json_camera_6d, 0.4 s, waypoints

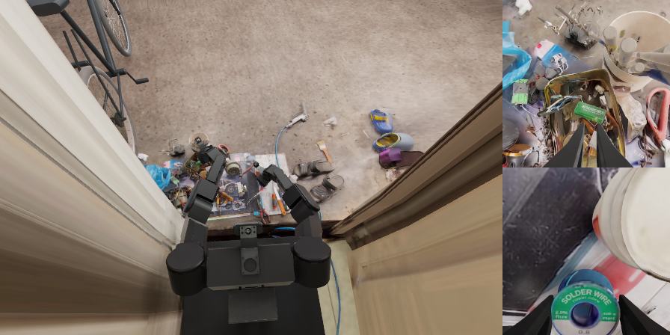R 74 77 1567, -19 33 93, 70 -62 36, 52. L -277 -71 1460, -50 -4 87, 73 -56 39, 11. Camera 1438, 0 -49 -87
{"right": {"position": [0.074, 0.077, 1.567], "rotation": [-0.693, -0.712, 0.110, 0.696, -0.622, 0.359], "gripper": 0.052}, "left": {"position": [-0.277, -0.071, 1.460], "rotation": [-0.472, -0.824, -0.312, 0.727, -0.564, 0.392], "gripper": 0.011}}

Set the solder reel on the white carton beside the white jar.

{"right": {"position": [0.070, 0.076, 1.571], "rotation": [-0.689, -0.717, 0.106, 0.700, -0.621, 0.352], "gripper": 0.066}, "left": {"position": [-0.283, -0.071, 1.459], "rotation": [-0.471, -0.824, -0.314, 0.723, -0.565, 0.398], "gripper": 0.011}}
